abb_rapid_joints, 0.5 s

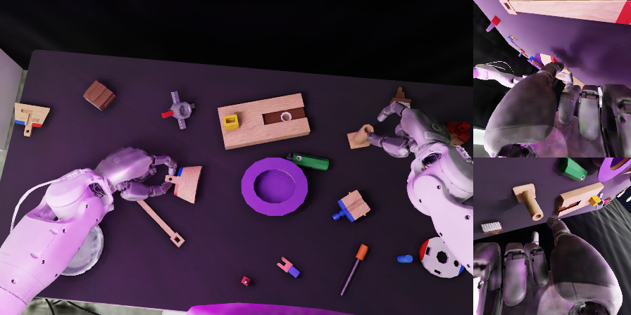R joints 58 -54 22 86 -83 -1 -28, 560 -222 111, 23 44 -87, -88 48 1, 35, tips -48 -74 199, -45 -117 200, -24 -78 97, -4 -79 90, 16 -86 80. L joints 19 -57 52 85 -102 4 21, 412 220 40, -4 -65 -76, 100 -5 0, 13, tips -40 89 191, -41 111 192, -24 82 99, -5 83 92, 16 87 82. Camera 238 50 953, 26 3 -97, 11 -99 0
T_ROB_R: MoveAbsJ [58.1,-53.7,21.8,86.4,-82.7,-1.1,-28.2], vmax, fine, tool0;
T_ROB_R: g_MoveTo 34.5;
T_ROB_R: Set_thumb [-48.2,-73.7,199.4];
T_ROB_R: Set_index [-44.8,-117.1,199.6];
T_ROB_R: Set_middle [-24.5,-78.1,96.7];
T_ROB_R: Set_ring [-3.5,-79.3,90.3];
T_ROB_R: Set_little [15.7,-86.0,80.0];
T_ROB_L: MoveAbsJ [19.0,-56.6,52.4,85.3,-101.7,3.9,20.7], vmax, fine, tool0;
T_ROB_L: g_MoveTo 13.4;
T_ROB_L: Set_thumb [-40.1,88.6,191.1];
T_ROB_L: Set_index [-40.5,110.6,191.8];
T_ROB_L: Set_middle [-24.4,81.7,99.0];
T_ROB_L: Set_ring [-4.7,82.8,92.3];
T_ROB_L: Set_little [15.7,87.2,81.8];

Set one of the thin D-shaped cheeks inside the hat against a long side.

T_ROB_R: g_MoveTo 37.4;
T_ROB_R: Set_thumb [-47.7,-74.6,199.1];
T_ROB_R: Set_index [-44.5,-116.3,199.4];
T_ROB_L: MoveAbsJ [19.4,-58.2,52.1,87.7,-100.4,4.1,19.2], vmax, fine, tool0;
T_ROB_L: g_MoveTo 0.0;
